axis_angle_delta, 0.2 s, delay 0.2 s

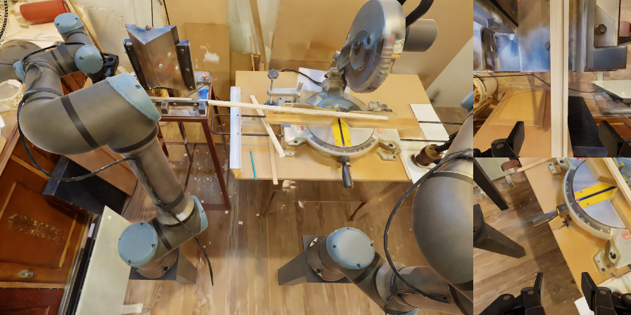R 268 -609 285, 16 38 -91, 92 -39 0, 48. L 597 553 181, 1 0 -100, -100 2 -1, 88. Camera -144 33 978, 49 -1 -87, 1 -100 2

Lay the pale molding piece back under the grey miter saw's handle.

right position: 0.0 0.0 0.0; gripper: 4.8
left position: 0.0 0.0 -0.8; rotation: -0.05 0.99 -0.16 0.1; gripper: 8.4
